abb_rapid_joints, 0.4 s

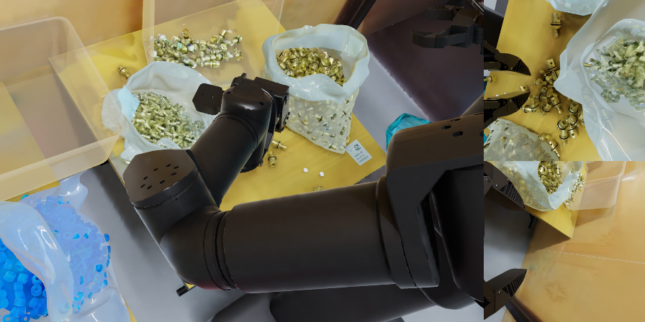R joints 17 -10 -39 -110 10 26 63, 376 -450 192, 77 29 -56, 36 -93 1, 94. L joints -39 35 -79 -96 148 -1 63, 303 28 52, -12 -29 -95, 56 -81 17, 28. Camera 51 522 884, 26 -46 -85, -56 -79 25
T_ROB_R: MoveAbsJ [17.0,-10.0,-38.8,-109.5,9.6,26.0,63.2], vmax, fine, tool0;
T_ROB_R: g_MoveTo 94.4;
T_ROB_L: MoveAbsJ [-38.7,34.9,-78.5,-96.1,147.8,-1.4,63.3], vmax, fine, tool0;
T_ROB_L: g_MoveTo 28.3;

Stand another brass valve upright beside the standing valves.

T_ROB_L: MoveAbsJ [-37.9,34.0,-78.7,-93.8,147.2,-1.8,61.7], vmax, fine, tool0;
T_ROB_L: g_MoveTo 29.2;
